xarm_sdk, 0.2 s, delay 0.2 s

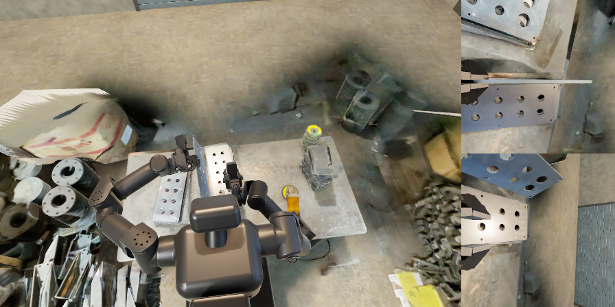R 414 -77 208, 85 7 -53, 9 -100 2, 33. L 466 92 207, 33 -23 -91, 7 -96 27, 4. Camera -185 -43 1363, 52 -3 -85, -10 -99 -2
right.set_servo_cartesian([413.5, -76.7, 208.1, 177.9, -58.1, 7.0])
right.set_gripper_position(265)
left.set_servo_cartesian([466.2, 91.9, 206.6, 163.7, -17.7, 9.3])
left.set_gripper_position(35)

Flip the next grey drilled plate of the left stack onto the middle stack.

right.set_servo_cartesian([396.9, -8.6, 227.1, 156.4, -57.8, 26.6])
right.set_gripper_position(271)
left.set_servo_cartesian([476.2, 35.3, 203.9, 167.4, -19.4, 10.5])
left.set_gripper_position(0)
